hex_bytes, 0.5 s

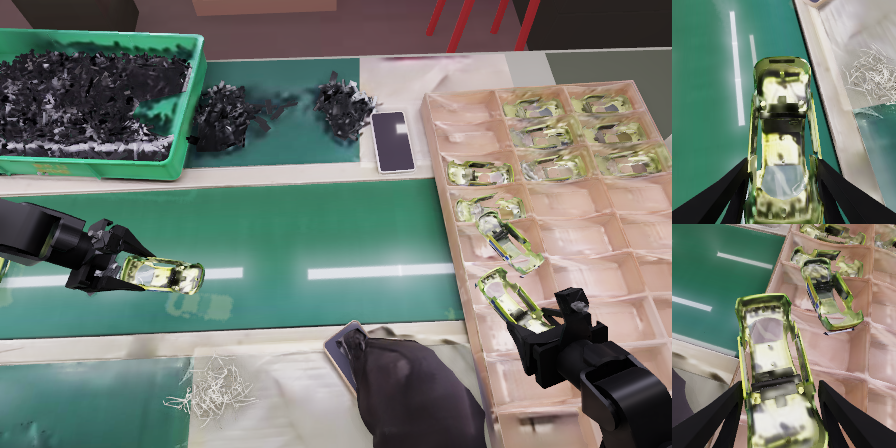R 293 633 134, -23 70 67, 94 -1 33, 58. L -313 644 217, 67 74 -8, -13 1 -99, 52. Camera 748, 0 91 42, 100 0 0

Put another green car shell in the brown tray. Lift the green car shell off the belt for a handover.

5BE8BB86C7D97DB844D1D800800800800800800E56
